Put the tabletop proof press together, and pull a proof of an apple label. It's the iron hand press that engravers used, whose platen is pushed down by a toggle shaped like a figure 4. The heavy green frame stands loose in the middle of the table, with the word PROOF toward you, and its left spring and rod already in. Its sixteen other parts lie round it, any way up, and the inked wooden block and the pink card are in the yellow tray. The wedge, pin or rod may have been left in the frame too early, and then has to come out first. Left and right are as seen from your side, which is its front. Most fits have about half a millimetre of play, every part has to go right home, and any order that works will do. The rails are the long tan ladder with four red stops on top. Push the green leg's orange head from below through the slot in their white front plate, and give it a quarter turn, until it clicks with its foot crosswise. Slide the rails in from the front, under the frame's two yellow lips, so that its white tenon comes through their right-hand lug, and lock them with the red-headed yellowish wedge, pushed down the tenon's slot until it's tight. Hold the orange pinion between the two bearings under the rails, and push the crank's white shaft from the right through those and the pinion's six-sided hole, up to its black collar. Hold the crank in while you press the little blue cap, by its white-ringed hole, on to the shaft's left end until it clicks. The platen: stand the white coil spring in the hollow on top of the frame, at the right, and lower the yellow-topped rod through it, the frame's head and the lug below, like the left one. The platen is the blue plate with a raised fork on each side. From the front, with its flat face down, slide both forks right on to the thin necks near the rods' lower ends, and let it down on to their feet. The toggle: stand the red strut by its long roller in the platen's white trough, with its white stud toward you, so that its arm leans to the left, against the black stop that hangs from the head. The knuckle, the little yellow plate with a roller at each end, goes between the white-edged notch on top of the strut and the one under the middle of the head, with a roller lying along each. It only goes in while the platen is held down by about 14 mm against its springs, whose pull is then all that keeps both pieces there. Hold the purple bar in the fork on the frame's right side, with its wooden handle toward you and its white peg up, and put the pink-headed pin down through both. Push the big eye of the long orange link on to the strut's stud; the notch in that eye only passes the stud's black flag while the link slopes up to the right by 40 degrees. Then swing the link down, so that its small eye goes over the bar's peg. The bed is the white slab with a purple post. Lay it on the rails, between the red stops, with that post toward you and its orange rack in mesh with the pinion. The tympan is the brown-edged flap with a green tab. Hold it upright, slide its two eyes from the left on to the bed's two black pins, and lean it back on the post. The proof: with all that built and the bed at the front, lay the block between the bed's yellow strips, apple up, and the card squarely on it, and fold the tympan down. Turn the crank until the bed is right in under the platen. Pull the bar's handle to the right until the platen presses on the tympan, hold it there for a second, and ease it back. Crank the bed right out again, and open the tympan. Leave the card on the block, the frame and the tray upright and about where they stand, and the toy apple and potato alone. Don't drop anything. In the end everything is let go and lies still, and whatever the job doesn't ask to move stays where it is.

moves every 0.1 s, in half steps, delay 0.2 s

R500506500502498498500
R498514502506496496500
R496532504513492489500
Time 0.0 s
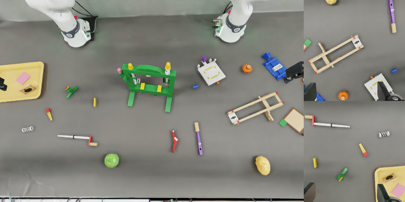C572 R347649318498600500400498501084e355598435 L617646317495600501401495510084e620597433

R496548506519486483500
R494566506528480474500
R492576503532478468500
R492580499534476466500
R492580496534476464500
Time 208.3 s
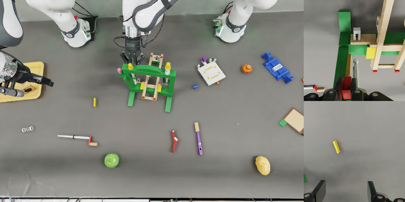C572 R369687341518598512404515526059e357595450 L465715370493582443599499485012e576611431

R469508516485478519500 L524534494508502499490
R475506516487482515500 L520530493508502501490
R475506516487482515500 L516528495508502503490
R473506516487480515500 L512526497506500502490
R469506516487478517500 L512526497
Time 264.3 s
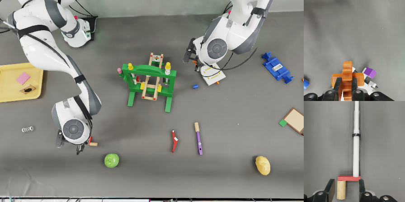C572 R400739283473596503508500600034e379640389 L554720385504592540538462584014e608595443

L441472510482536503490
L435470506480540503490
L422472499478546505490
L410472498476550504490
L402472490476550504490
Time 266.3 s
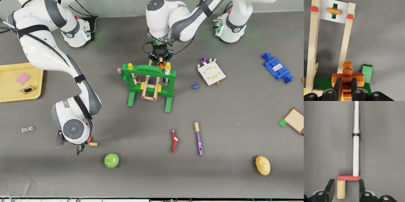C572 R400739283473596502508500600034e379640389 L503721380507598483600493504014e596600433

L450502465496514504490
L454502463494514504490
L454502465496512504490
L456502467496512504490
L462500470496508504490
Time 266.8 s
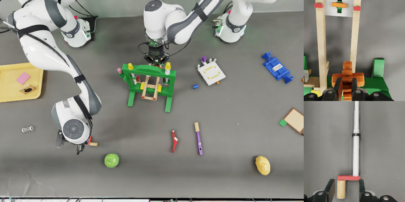C572 R400739283473596502508500600034e379640389 L497723378503598480600495492014e595603429

L464500470496508504490
L462500468496508504490
L466500470496506504490
L468498470
L472498472
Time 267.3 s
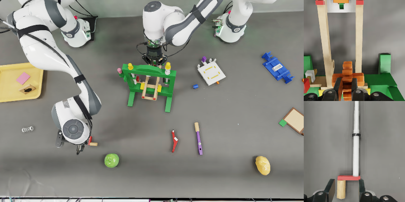C572 R400739283473596503508500600034e379640389 L494724377501598478599496485014e594604427

L476496472
L476496474
L478496475
L479498479
L485500485
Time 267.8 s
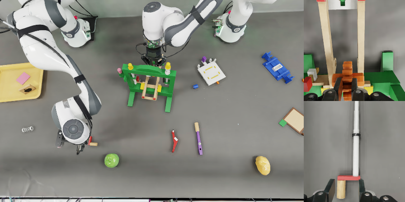C572 R400739283473596503508500600034e379640389 L493724375500597478599496484014e593604426

L492502494
hold
L504498502
L506496502
L506494502
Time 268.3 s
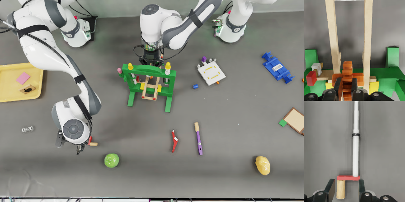C572 R400739283473596503508500600034e379640389 L490724373499597478599498484014e592606424

L508494503
L508494501
L508494501
L506494500
L504494502
L504494502
L504496502
L502498504
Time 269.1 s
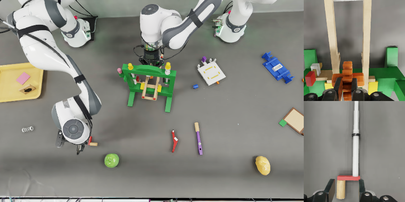C572 R400739283473596503508500600034e379640389 L490724373499597477599497484014e592606424

L502502504
L502504504
L502504504
L502504502
hold
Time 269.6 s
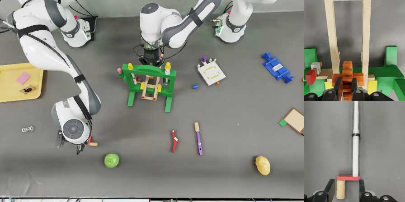C572 R400739283473596503508500600034e379640389 L490723373499597477599497484014e592606425

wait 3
R498510502
R496518504
R487540509
R481558511498500500500
R477570513
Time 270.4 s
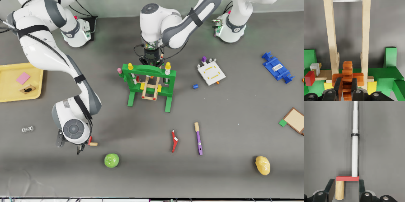C572 R400740284473596503508499600034e379640389 L491723373500597477599497485014e592606425

R477570513
R479560511
R486540503
R488534499496504502500
R490530495494504502500
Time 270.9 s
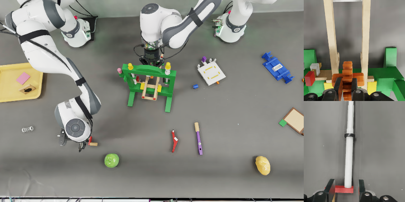C572 R397752287474596503507499600034e377640389 L491723373500597477599497485014e592606425

R490530493494504502500
R490528493496504502500
R491526491
R491526489
R491524487496504502500
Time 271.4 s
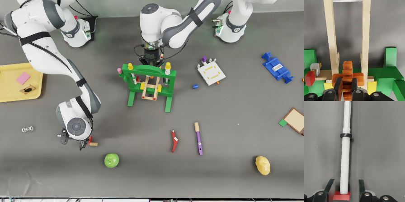C572 R395756288474597502506499600034e377640389 L491723373500597477599497485014e592606425

R491526487496504502500
R493524486496504502500
R493522486496504502500
R495520486496504502500
R495516486496504502500
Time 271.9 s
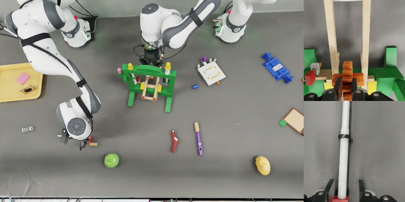C572 R395758289474596502506499600034e377640388 L491723373499597477599497485014e592606425

R495514486496506502500
R495512486496506502500
R495512486496504502500
R497512486
R501510488
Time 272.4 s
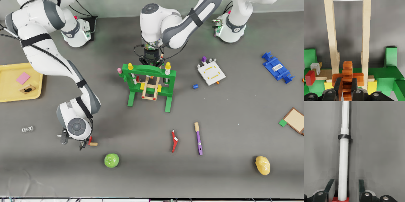C572 R394759288474596502507500600034e377641388 L490723373499597477599497485014e592606425

R503504490
R504500492
R504496492
R502496496
hold
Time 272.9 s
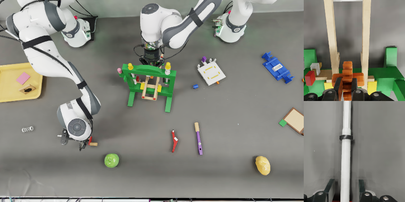C572 R394761287474596501508501600034e377642388 L491723373499597477599497485014e592606425

hold
hold
hold
hold
hold
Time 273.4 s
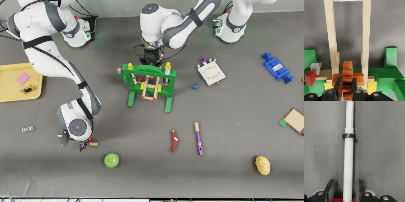C572 R394761287473596500508502600034e377642388 L490723373499597477599497485014e592606425

R500498502502502500465
R500498502502500500465
R502498500500500498467
R502500500500500498483
R502502500500500498487
R502502500500500498487
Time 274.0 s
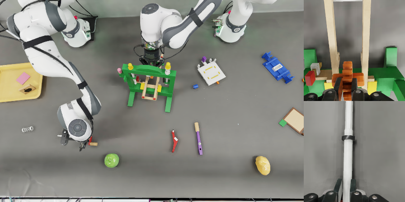C572 R394760287473596501508501600012e377642388 L490723373499597477599497485014e592606425

R502502500500500498487
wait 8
R502494500 L502504502
R502486500 L502508502
R504466504 L502516502
R504446506 L502524502
R504426530504494502490 L502530500
R505412554508488504490 L500536496
R502428560510488505490 L499530492
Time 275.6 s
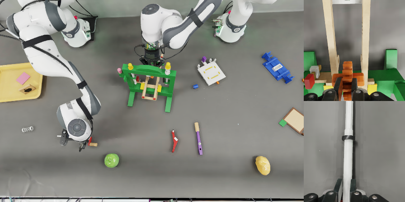C572 R394758286473596500508502600012e377641388 L491725374499597478599497484014e592606425

R501438584511484509490 L497524492
R500450600513482511490 L497518492
R497454614513478513490 L497512492
R494454622513474515490 L497510492
R490450626513472517490 L497508492
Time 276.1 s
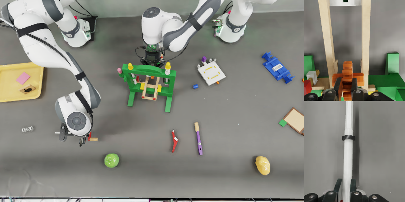C572 R397749293472596502502498600012e378632393 L491729374499598479599497484014e591607423

R488448625511470517490 L497508492
R484454601509476515490 L497508492
R482454601509476515490 L497508492
R481456603509474517490 L496506494
R483454609509470519490 L494504498
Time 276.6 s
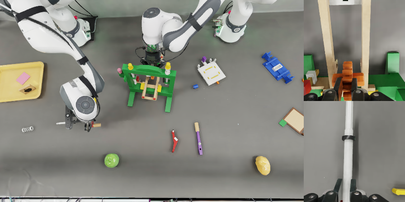C572 R399744310466594504489492599012e378622402 L491729374499598478599497484014e591607423

R482460591507474516490 L494502500
R484458595507474516490 L494498498
R482456599507472516490 L494496498
R481454607509468517490 L496496496
R480458589505474514490 L498498496
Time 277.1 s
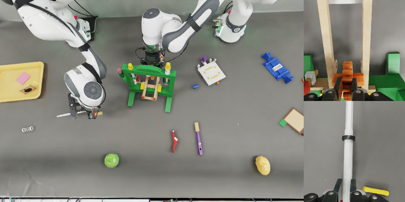C572 R400740324460592504477486596012e378614410 L491730374499597477599497485014e590607423

R482456591505472516490
R480454595505468516490
R481452603507464518490
R481460583505472514490
R481458585505470516490
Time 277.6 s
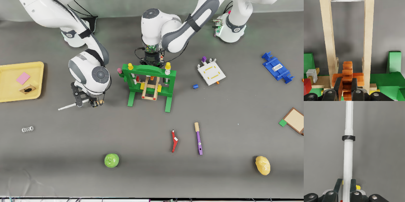C572 R402735339454589502464479591012e377608419 L491730373499597477599498485014e590608422

R478456587505468518490
R480456593505464518490
R484456601505460520490
R483454605505458520490
R480456593503460520490
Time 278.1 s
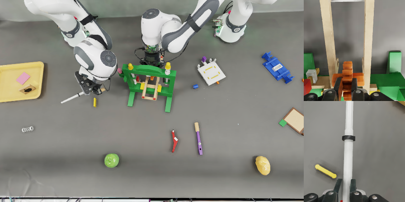C572 R403732353449586499451472582012e376603428 L491730373499597477599498485014e590608422

R478456593503458520490
R478456593503454520490
R477460575501462518490
R479462575501458520490
R479462575501452522490
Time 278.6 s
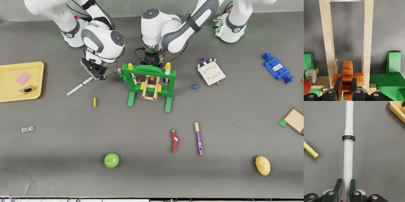C572 R406727370443581490436463568012e374599439 L491730373499597477599497485014e590608422

R483464577500446524490
R483464579500444526490
R483466573498444526490
R484468563498442526490
R483472551496442526490
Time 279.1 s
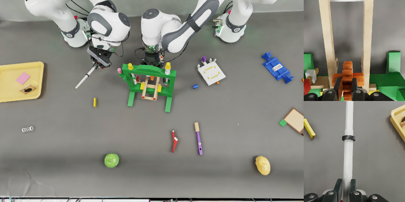C572 R408725385439576477425454547012e372596449 L491730373499597477599497485014e590608422

R483474543496442526490
R484478533496444526490
R486480527494444526490
R489484517494442524490
R491488513492442524490
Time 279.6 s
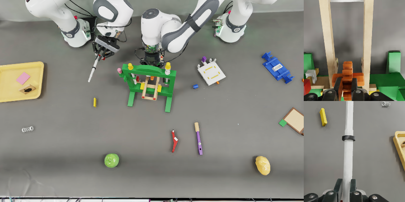C572 R410724396440569459420443520012e370595457 L491730373499597477599497485014e590608422

R494492506492442524490
R496496502492442524490
R498500494493442522490
R499504490493442522490
R499508484492442524490
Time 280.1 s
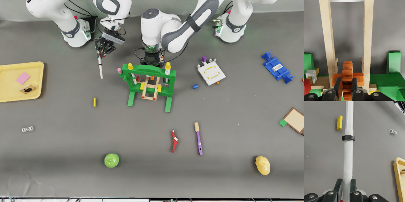C572 R412725399448561440426433495012e370595461 L491730373499597477599497485014e590608422

R501510482492442524490
R503516480492442524490
R505520478492444524490
R506526476492444526490
R506530474492446526490
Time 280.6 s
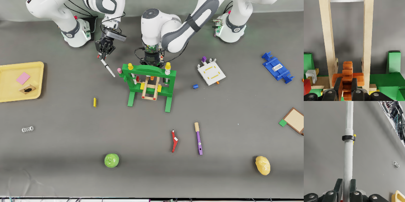C572 R415728396465553423440424475012e371595461 L491730373499597477599497485014e590608422

R506536472492446526490
R506540468492448524490
R504542464492450524490
R500544462493450522490
R503544460493452520490
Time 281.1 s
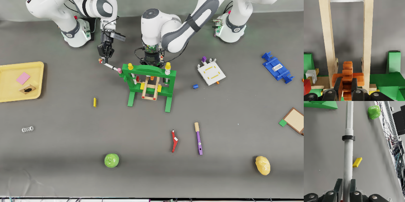C572 R419733391486546412464415461012e375596456 L491730373499597477599497485014e590608422

R507544458491454519490
R520544463493464516490
R532544470493472512490
R531534478496480508490
R541528483496488504490
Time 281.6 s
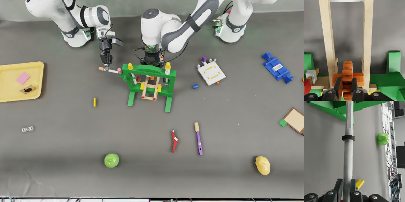C572 R422741384506542410487411457012e382599446 L491730373499597477599497485014e590608422

R541520485496492502490
R541514485496494500490
R537510486496492502490
R527506488496492502490
R521502489496492502490
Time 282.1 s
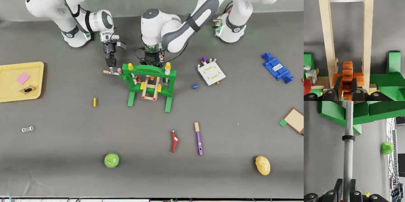C572 R429746382509542410490410457012e389604438 L491730373499597477599497485014e590608422

R519500489496494502490
R519496489496494504490
R521496489494494504490
R519496489494494504490
R515496491496494504490
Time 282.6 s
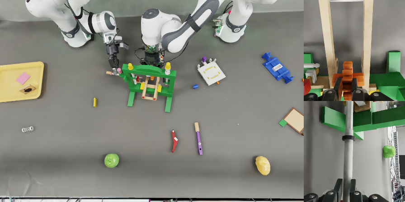C572 R433748381510543410490411456012e391605436 L491730373499597477599497485014e590608422

R510496495496494504490
R506496494496494504490
R502494496496494504490
R500494496496494504490
R500494496496494502490
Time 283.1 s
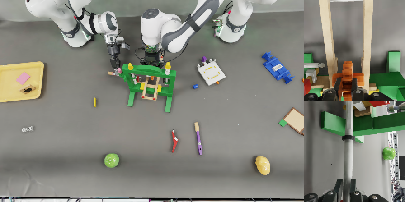C572 R435748381510543410491410456012e392606435 L491730373499597477599497485014e590608422

R500494496496494502490
R500494496496496502490
R498496498
hold
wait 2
R498498502
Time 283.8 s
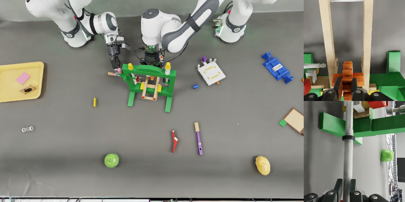C572 R436747380511541410492410458012e392606435 L491730373499597477599497485014e590608422

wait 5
L502502500
L502504500
L502506500
L502510500
L502512500
L500514500
L500514498
L498514498
L496512496
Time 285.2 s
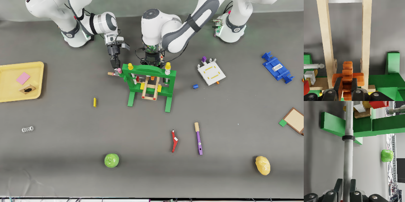C572 R435748380511541410493410458012e392606435 L491731374500597477599497485015e590608422

L496510496
L494510496
L494510496
L494510496
L494510496
L494508498
L492506499
L492502501
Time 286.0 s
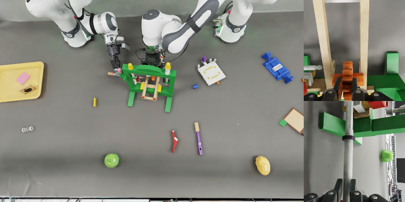C572 R435747380511541410493410458012e392606435 L492732373500597477599496484015e590608422

L492500501
L494498500
L496498500
hold
hold
